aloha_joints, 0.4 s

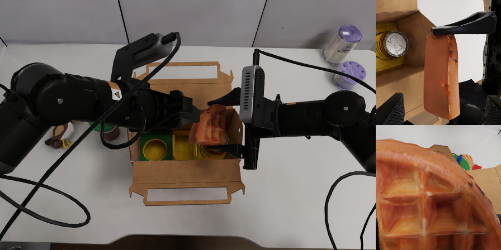R joints 17 80 -56 65 56 -109, 261 -50 294, 14 85 -51, 97 -3 23, 76. L joints -38 81 -85 -26 62 -27, 243 18 372, 21 -66 -73, -19 -75 63, 61. Camera 10 5 863, 40 -1 -91, 0 -100 1
[-0.666, 1.414, -1.488, -0.454, 1.086, -0.473, 0.61, 0.288, 1.396, -0.982, 1.131, 0.982, -1.903, 0.76]

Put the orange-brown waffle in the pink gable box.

[-0.675, 1.420, -1.449, -0.493, 1.087, -0.476, 0.60, 0.289, 1.396, -0.984, 1.133, 0.982, -1.903, 0.65]
